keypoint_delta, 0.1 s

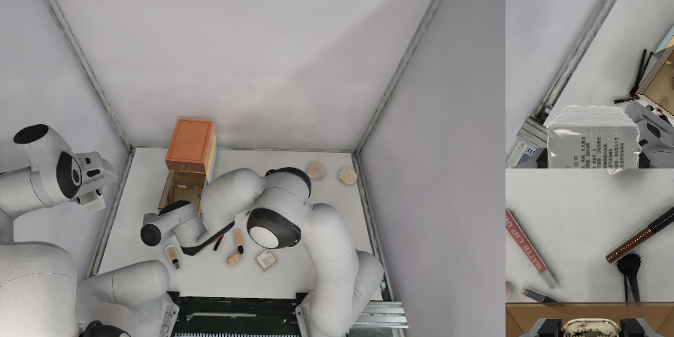R -273 1065 481, 5 82 57, -100 0 9, 39. L -471 768 416, 0 100 0, 87 0 50, 43. Camera 1181, 2 83 56, 100 -2 0

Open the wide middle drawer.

R499501500516499498486499502 L500500500496500498504500502
